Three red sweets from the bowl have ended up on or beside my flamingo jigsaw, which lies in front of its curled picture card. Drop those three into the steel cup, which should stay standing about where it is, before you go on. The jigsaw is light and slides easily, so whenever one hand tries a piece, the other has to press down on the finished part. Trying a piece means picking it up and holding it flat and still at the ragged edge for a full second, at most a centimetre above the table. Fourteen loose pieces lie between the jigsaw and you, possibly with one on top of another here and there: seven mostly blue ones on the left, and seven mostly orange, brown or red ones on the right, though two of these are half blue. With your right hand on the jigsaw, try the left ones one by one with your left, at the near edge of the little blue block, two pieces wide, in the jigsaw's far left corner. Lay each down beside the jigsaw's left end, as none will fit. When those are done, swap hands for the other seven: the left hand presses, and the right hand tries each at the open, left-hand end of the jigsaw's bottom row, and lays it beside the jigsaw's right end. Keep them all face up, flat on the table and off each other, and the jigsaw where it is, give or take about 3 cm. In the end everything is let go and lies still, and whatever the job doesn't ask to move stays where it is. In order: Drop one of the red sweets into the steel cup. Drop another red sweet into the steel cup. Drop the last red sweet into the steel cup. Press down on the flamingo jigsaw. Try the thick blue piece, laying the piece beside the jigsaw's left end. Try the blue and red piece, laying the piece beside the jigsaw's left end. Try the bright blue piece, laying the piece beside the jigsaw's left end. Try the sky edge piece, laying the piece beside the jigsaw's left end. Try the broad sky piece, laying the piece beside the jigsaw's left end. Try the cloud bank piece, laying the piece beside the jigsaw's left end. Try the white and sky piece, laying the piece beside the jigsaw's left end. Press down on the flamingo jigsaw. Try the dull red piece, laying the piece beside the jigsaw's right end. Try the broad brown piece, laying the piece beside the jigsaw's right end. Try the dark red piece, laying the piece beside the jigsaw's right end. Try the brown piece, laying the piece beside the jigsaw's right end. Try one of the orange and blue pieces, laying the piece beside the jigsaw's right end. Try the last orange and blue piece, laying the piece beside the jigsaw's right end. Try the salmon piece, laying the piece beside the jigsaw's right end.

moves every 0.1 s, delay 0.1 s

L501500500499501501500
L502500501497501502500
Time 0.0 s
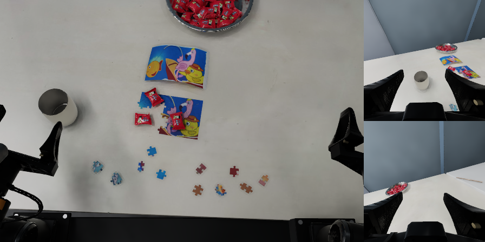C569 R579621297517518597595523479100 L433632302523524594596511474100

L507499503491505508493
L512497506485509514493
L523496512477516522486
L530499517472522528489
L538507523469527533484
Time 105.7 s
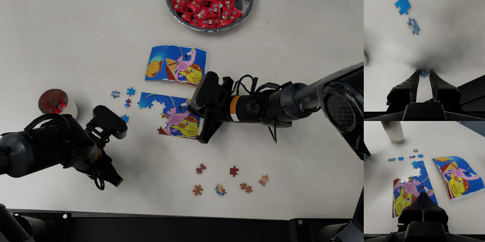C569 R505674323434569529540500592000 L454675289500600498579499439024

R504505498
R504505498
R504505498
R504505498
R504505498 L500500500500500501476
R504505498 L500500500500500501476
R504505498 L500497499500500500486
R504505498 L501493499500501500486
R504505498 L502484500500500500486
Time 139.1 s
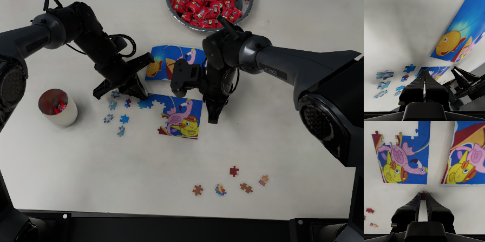C569 R520674327502600499515501599013 L478674332555580476582454534000

R498510499 L498505500
R498507499 L498506500
R498506498 L498506500
R498505498 L498505500
R498505498 L498505500
R498505498 L498506500
R498505499 L498505500
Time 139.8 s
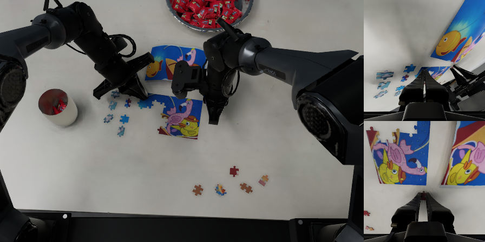C569 R520675327502600499514500599013 L478674332555580476582454534000

R498504499 L498505500
R498504499 L498506500
R498504499 L498506500
R499504499 L498505500
R499503499 L498505500
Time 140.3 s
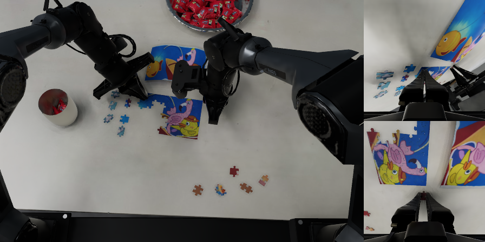C569 R520675327501600499514501599013 L478674332555580476582454534000

R499503499 L498505500
R499503499 L498505500
R500503499 L498506500
R500503499 L498505500
R500503499 L498505500
R500503499 L498506500
R500503499499500499514 L498506500
R500503499499500499509 L498505500
R500503499499500499505 L498505500
R501503500 L498506500
R501503499 L498505500
R501503499 L498505500
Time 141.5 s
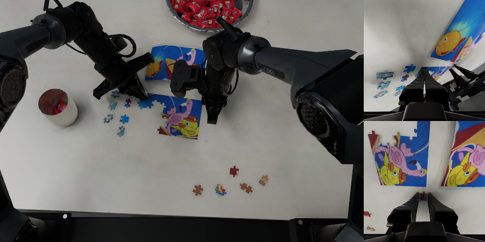C569 R519675327501600498514501599022 L478674332555580476582454534000

R502500499 L498506500
R502497499 L498506500
R501486497500498499500 L498505500
R501475496 L498505500
R498471484500489500500 L498506500
R495467473501480500500 L498505500
R491473453502464501509 L498505500
R488481436501453500509 L498506500
R486486424501444501512 L498506500
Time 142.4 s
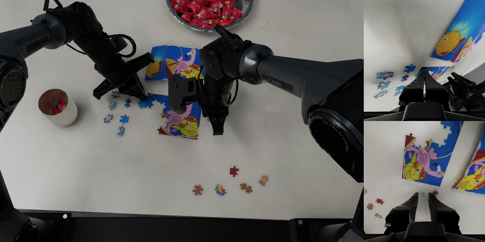C569 R517670312503600496482505598029 L478674332555580476582454534000

R483487421502440502508 L498505500
R483487424503441503506 L498505500
R483487429503444504500 L498506500
R487489446502457503500 L498506500
R491491461502468503500 L498505500
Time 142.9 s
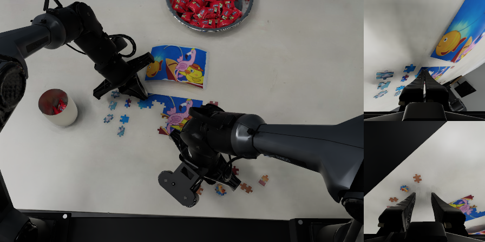C569 R512669283504600497421505561039 L478674332555580476582454534000

R494494480502482503500 L498505500
R497496492502490503500 L498506500
R498496499502495503500 L498505500
R499495501502497502500 L498505500
R499494501 L498506500
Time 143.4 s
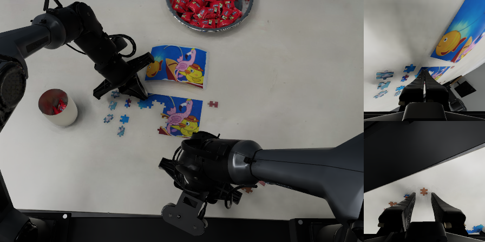C569 R510670275503600498409504542039 L478674332555580476582454534000

R500493501 L498506500
R500494501 L498505500
R501494501 L498505500
R501493501 L498506500
R500494501 L498506500
R500494502 L498505500
R500496501 L498505500
R501498500 L498506500
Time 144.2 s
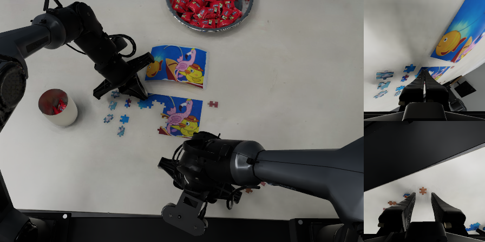C569 R509669276501600499409502541039 L478674332555580476582454534000

R501499500 L498506500
L498505500
L498505500
L498505500
R501501499 L498506500
R501503499 L498505500
R501509498 L498505500
R501515497 L498506500
R500519498 L498506500
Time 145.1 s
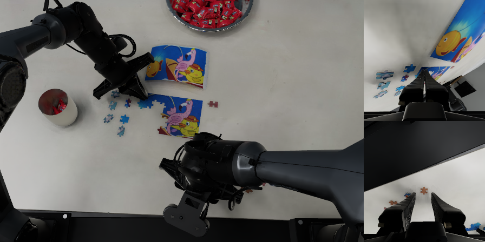C569 R510669275502600499409502541039 L478674332555580476582454534000

R499522500 L498505500
R498518500 L498505500
R498514500 L498506500
R498509500 L498505500
R499507500 L498505500
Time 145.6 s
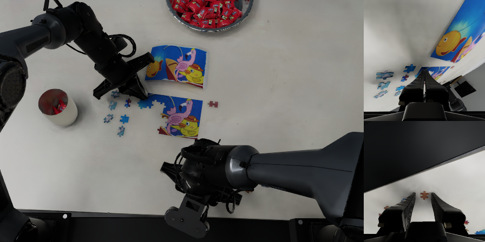C569 R510674275502600499409502541039 L478674332555580476582454534000

R499506500 L498506500
R500506500 L498505500
R500506500 L498505500
R500505499 L498506500
R499504499 L498506500
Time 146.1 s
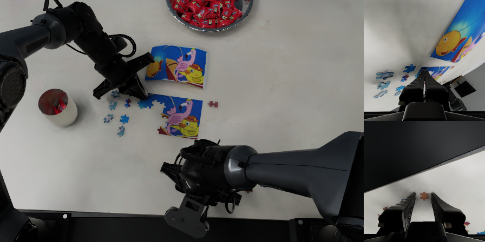C569 R510675275502600499409502541039 L478674332555580476582454534000

R500503500 L498505500
R500503500500501500462 L498505500
R500503500500501500462 L498506500
R501499499499501499477 L498505500
R502495499499501499483 L498505500
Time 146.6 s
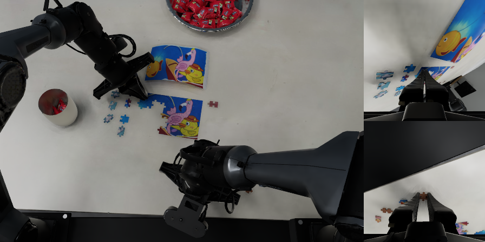C569 R510675275500600500409500541019 L478674332555580476582454534000

R501484500499501499483 L498506500
R501474500499502499483 L498506500
R492472510500511500490 L498505500
R484475519501520501490 L498505500
R474483536501537501490 L498506500
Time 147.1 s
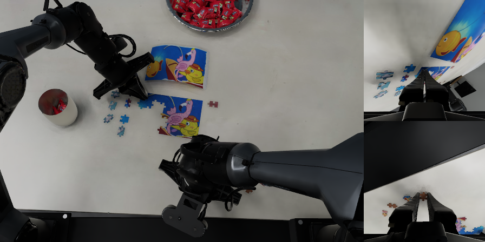C569 R508669277502600499412502548019 L478674332555580476582454534000

R467490549501549501490 L498506500
R462495559500559500490 L498505500
R460497563500564500490 L498505500
R462497560499562499490 L498505500
R466497555499558499490 L498506500
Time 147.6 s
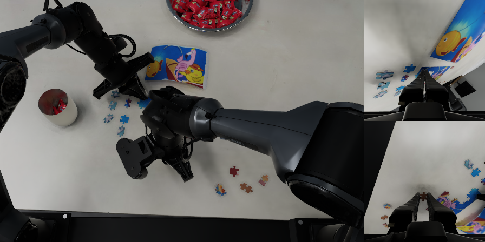C569 R493668296501600499462501593019 L478674332555580476582454534000

R476499541499544499490 L498506500
R485501529500532499490 L498505500
R494508516500517499490 L498505500
R498513509500509499490 L498505500
R500511506501504500490 L498506500
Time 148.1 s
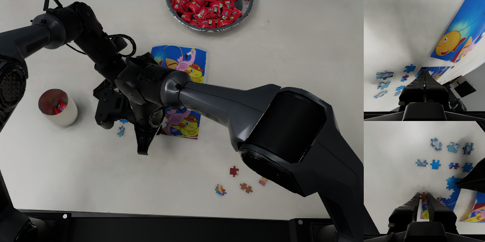C569 R484672309502600497511502599019 L478674332555580476582454534000

R499507507501503501490 L498505500
R499501507502502502490 L498505500
R500499507 L498505500
R500498506 L498506500
R500498506 L498506500
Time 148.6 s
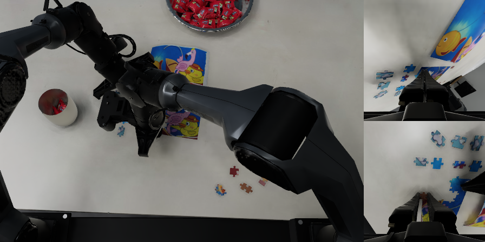C569 R484675309503600497513503599019 L478674332555580476582454534000

R500498506 L498505500
R500498506 L498505500
R500498506 L498506500
R500498506 L498506500
R500498505 L498505500
R500498502 L498505500
L498506500
L498506500
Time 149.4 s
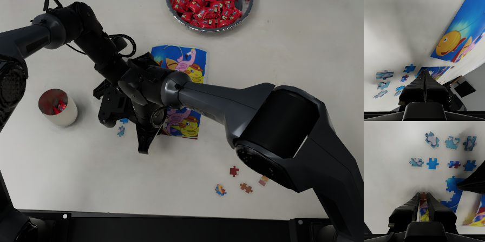C569 R484675310502600498514501599019 L478674332555580476582454534000

L498505500
L498505500
L498506500
L498506500
L498505500
L498505500
L498506500
L498506500
L498505500
L498505500
L498505500
L498505500
L498506500
L498506500
R500498500 L498505500
R500497500 L498505500
R506492502 L498505500
R511488503 L498506500
R531489508 L498506500
R549493513 L498505500
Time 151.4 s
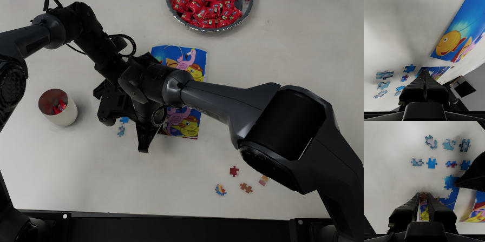C569 R485672310501600499514501599019 L478674332555580476582454534000

R566498519 L498505500
R571500523 L498505500
R563504521 L498506500
R553507517 L498505500
R533513511 L498505500
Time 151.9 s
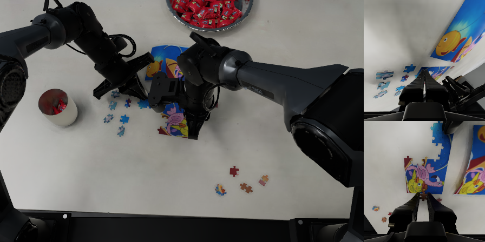C569 R511670317503600497515502599019 L478674332555580476582454534000

R518517506 L498506500
R506515503 L498505500
R502513501 L498505500
R502511500 L498506500
R503510499 L498506500
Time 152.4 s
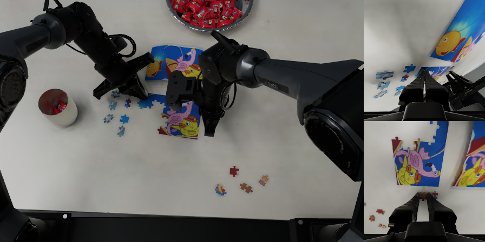C569 R517673319502600499513500599019 L478674332555580476582454534000

R503509498 L498505500
R503509498 L498505500
R503509498 L498505500
R503509498 L498505500
R503507498 L498505500
R502504499 L498506500
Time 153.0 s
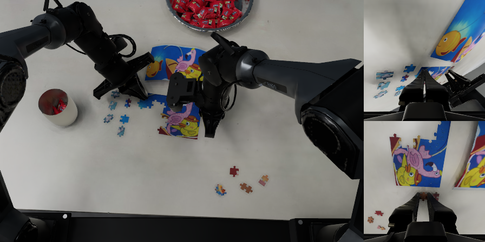C569 R518675319502600499514501599019 L478674332555580476582454534000

L498506500
L498505500
L498505500
L498505500
L498506500
R500500500500500499514 L498506500
R500500500500500500508 L498505500
R500499500500500500505 L498505500
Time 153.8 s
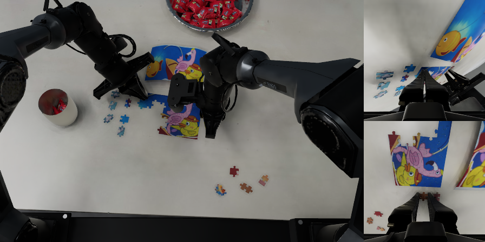C569 R518675319501600498514502599024 L478674332555580476582454534000

L498506500
L498505500
L498505500
L498505500
R500496500 L498506500
R500493500 L498505500
R500482499500502500500 L498505500
R500472498500504500500 L498506500
R503471490501515500500 L498506500
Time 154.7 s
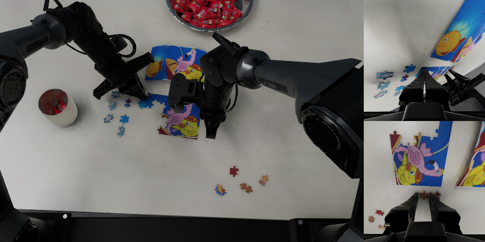C569 R518674318502600497515502599027 L478674332555580476582454534000

R505476483501525500500 L498505500
R510485468501542500505 L498505500
R514492457500553500505 L498505500
R515495451501562500508 L498506500
R514496452502566500506 L498505500
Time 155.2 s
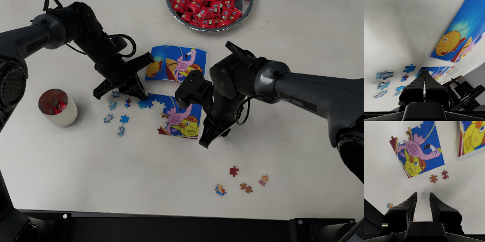C569 R522667307503600496561502579032 L478674332555580476582454534000

R513496454503566500505 L498505500
R513496456503563500500 L498506500
R510497465503551501500 L498506500
R508498473503541501500 L498505500
R504501485502524501500 L498505500
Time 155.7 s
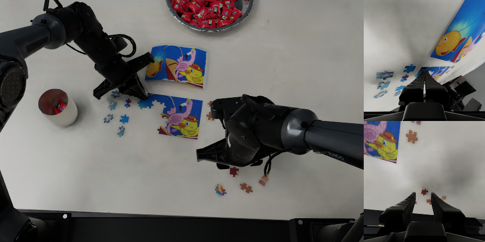C569 R528667287503600496600497499038 L478674332555580476582454534000

R501504493502513501500 L498506500
R499503499502504501500 L498505500
R498502500 L498505500
L498506500
L498505500
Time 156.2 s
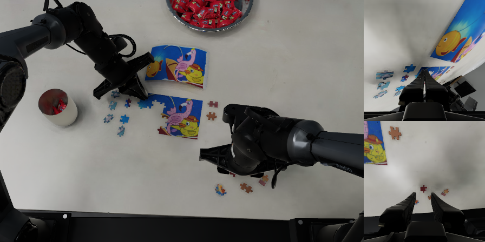C569 R529668286502600497599498487038 L478674332555580476582454534000

L498505500
L498506500
L498506500
L498505500
L498505500
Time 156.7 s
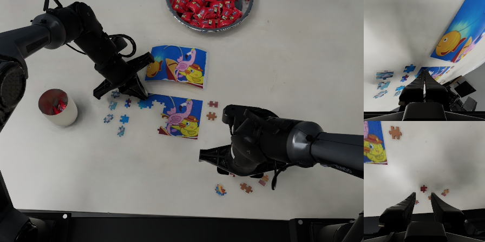C569 R529668285502600498599498488038 L478674332555580476582454534000

L498506500
L498506500
L498505500
L498505500
L498506500
L498506500
R500502501 L498505500
R500503502 L498505500
R500509503 L498506500
R500515504 L498506500
R501520503 L498505500
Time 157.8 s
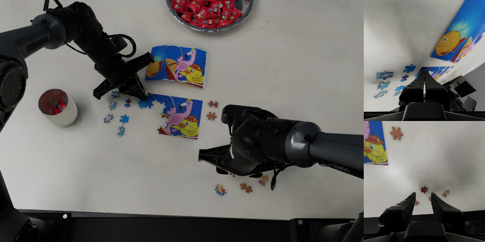C569 R528670286502600499599498488038 L478674332555580476582454534000

R501521502 L498505500
R502516502 L498506500
R501510501 L498506500
R501506501 L498505500
R502504501 L498505500
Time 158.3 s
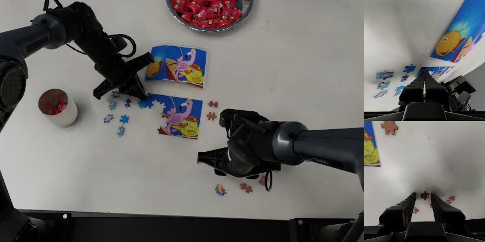C569 R528675287502600499599498489038 L478674332555580476582454534000

R502503500 L498506499
R502503500 L498506500
R502503500 L498505500
R502503500 L498505500
R502503500 L498506500
R502503500 L498505500
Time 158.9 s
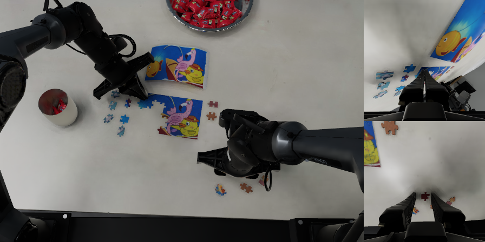C569 R528675287501600499599498489038 L478674332555580476582454534000

R502502500499501500463 L498505500
R502502500500501500463 L498505500
R503499498499500499478 L498505500
R504495497499500498483 L498505500
R504485497499500498483 L498506500
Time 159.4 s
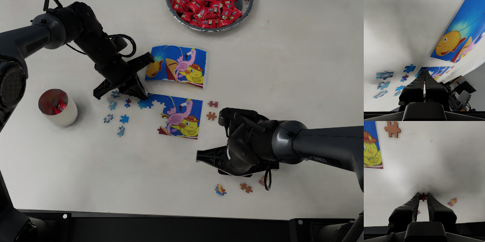C569 R527675288500600500599500489019 L478674332555580476582454534000

R502474498499499499483 L498505500
R493471504500491499490 L498505500
R481473511501484501490 L498505500
R464481519501468501490 L498505500
R453487524501455501490 L498505500
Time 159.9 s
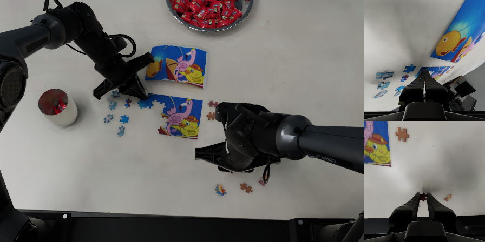C569 R524669290502600498600498502019 L478674332555580476582454534000

R442492527501444501490 L498505500
R437494529500438500490 L498505500
R435494530500435500490 L498505500
R434494530500434500490 L498506500
R440493526500440500490 L498506500
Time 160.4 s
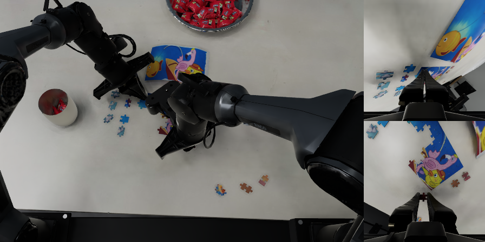C569 R499669304502600499565500576019 L478674332555580476582454534000

R446493522500446500490 L498505500
R461495514500460500490 L498505500
R473498508500471500490 L498505500
R485505502500484500490 L498505500
R490509499500492501490 L498506500
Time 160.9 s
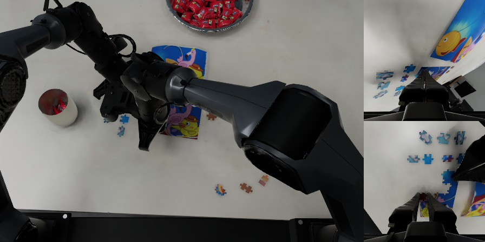C569 R486672311503600498518501598019 L478674332555580476582454534000

R493506497500496501490 L498506500
R492502498 L498505500
R492498498501498502490 L498506500
R492497498 L498506500
R492497498 L498505500
R492497498 L498505500
R492498498 L498505500
R492497498 L498505500
R493497499 L498505500
R494498499 L498505500
